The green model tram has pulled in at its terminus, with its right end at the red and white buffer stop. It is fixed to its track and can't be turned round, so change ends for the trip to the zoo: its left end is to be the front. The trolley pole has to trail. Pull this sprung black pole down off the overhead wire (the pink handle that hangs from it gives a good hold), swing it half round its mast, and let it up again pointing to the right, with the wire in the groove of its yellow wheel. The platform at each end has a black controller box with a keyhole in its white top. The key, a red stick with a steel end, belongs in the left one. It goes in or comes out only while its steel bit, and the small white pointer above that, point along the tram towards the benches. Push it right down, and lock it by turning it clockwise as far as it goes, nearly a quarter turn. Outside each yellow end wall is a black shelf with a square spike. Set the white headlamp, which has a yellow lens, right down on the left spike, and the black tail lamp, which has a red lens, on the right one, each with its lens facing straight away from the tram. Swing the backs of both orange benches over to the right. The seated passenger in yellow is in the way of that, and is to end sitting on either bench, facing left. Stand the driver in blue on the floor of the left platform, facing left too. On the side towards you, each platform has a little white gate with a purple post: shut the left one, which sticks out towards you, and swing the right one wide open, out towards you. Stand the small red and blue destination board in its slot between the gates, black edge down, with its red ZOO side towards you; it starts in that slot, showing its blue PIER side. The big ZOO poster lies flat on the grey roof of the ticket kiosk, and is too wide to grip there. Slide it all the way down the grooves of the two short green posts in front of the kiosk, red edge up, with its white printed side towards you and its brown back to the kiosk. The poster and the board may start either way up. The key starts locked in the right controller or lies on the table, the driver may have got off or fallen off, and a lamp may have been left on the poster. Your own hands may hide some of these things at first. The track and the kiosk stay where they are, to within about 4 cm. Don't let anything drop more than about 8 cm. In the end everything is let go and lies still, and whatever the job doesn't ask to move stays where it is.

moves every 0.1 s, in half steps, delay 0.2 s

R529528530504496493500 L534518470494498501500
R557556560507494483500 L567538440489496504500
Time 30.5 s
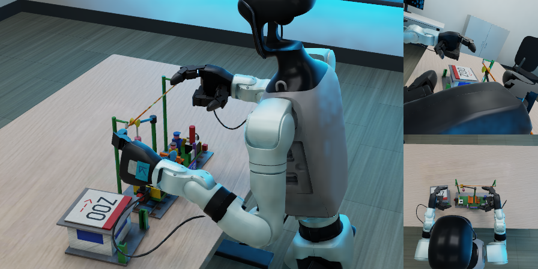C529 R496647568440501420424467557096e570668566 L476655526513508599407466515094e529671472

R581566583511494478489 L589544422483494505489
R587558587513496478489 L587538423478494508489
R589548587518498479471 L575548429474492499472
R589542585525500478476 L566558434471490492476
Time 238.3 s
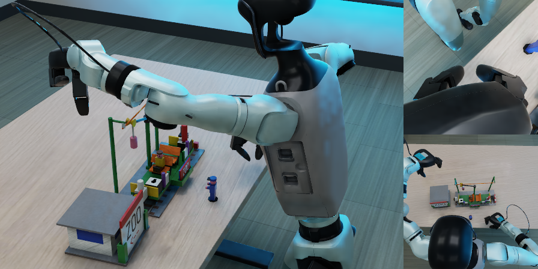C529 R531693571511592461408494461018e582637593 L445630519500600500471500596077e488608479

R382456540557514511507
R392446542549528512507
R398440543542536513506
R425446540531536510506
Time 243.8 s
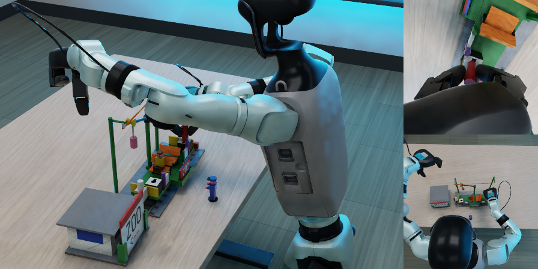C529 R491687588499599516400499497013e556652589 L445630519500600500471500596077e488608479

hold
R500500500500486500490
R500500500500470500490
R500500498500458500490
R498500498498454500490
R498500498498454500490
R498500498498454500490
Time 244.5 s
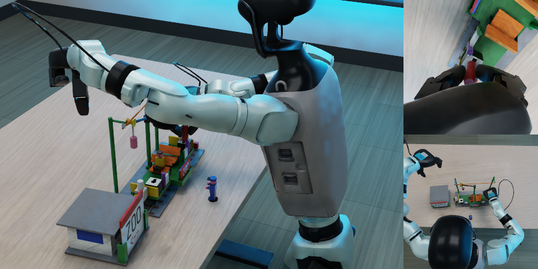C529 R492687588496599516402499480013e557650591 L445630519500600500471500596077e488608479

R498500498498454502490
R498500498498454500490
R500500498498454500490
R501500496498456500490
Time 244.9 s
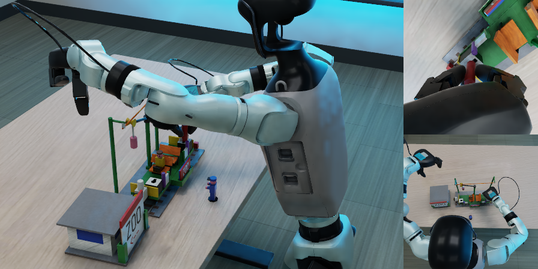C529 R492687589492599514411499454013e557645594 L445630519500600500471500596077e488608479

R501500496498454502490
R501500496498454502490
R501500496498454500490
R499500496498454500490
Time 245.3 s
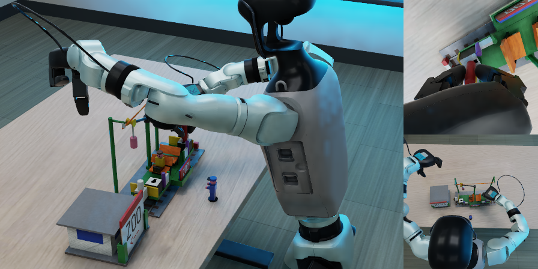C529 R492687589489599512424499434013e554642595 L445630519500600500471500596077e488608479

R499500496498454500490
R501500496498454500490
R501500496498454500490
R501500496498454500490
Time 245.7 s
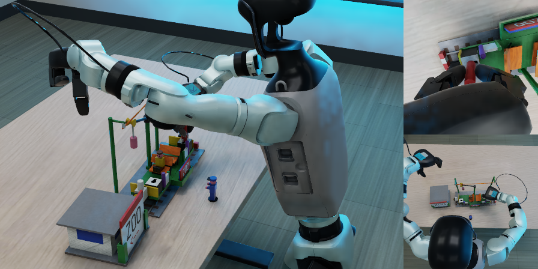C529 R492687590486599508445499416013e546639595 L445630519500600500471500596077e488608479

R501500496496470499490
R500500498498486500490
hold
R496498497
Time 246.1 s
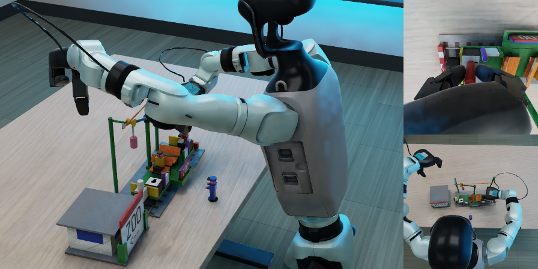C529 R492687590485599504468499405013e537636592 L445630519500600500471500596077e488608479

R497498495
R497498495
R496498497
R498498498
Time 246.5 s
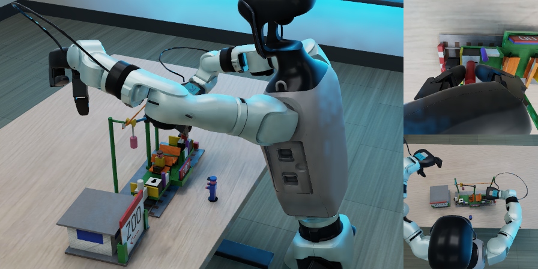C529 R492687590485599504469499405013e537636591 L445630519500600500471500596077e488608479

hold
hold
hold
hold
